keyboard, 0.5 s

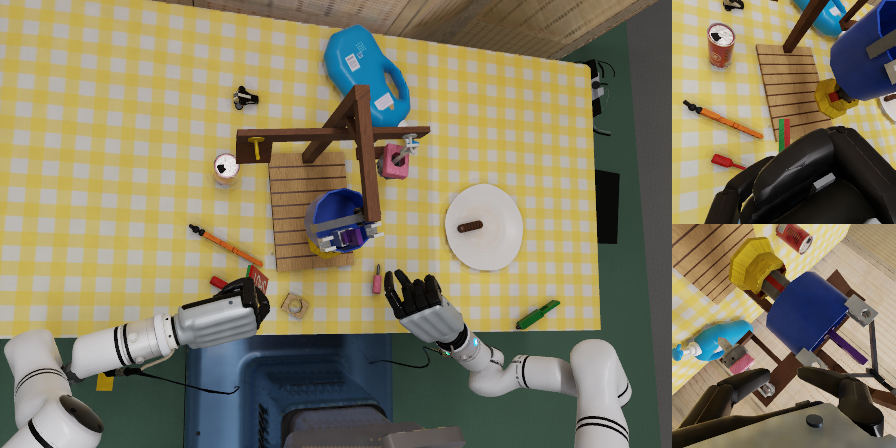R 296 764 -2, -43 40 81, -69 -72 -1, 22, tips -7 77 133, -5 122 139, -14 89 85, -32 88 81, -51 93 79. L 58 808 -25, 40 77 50, 91 -39 -14, 9, tips 13 79 131, 15 113 137, 20 86 84, 37 87 77, 56 94 73. Camera 1032, 25 96 10, 97 -25 0

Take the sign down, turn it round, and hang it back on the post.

R> a14 r13 w6 i10 l8 z7 L> a7 r3 w28 k14 q13 l7 x9
